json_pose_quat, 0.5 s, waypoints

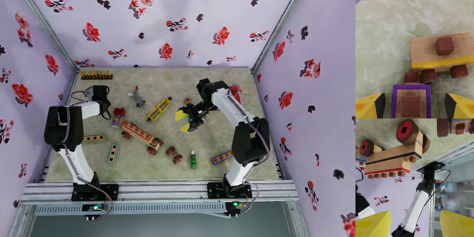R 251 -79 187, -30 76 -57, -91 -41 -8, 48. L 462 377 23, 53 47 -70, 66 -75 0, 58. Camera -121 -44 912, 48 -3 -88, -2 -100 2
{"right": {"position": [0.251, -0.079, 0.187], "rotation": [0.277, -0.756, 0.465, 0.369], "gripper": 0.048}, "left": {"position": [0.462, 0.377, 0.023], "rotation": [0.136, -0.863, -0.328, -0.360], "gripper": 0.058}}

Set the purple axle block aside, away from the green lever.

{"right": {"position": [0.251, -0.078, 0.188], "rotation": [0.279, -0.754, 0.466, 0.370]}, "left": {"position": [0.464, 0.379, 0.017], "rotation": [0.135, -0.867, -0.327, -0.350], "gripper": 0.057}}
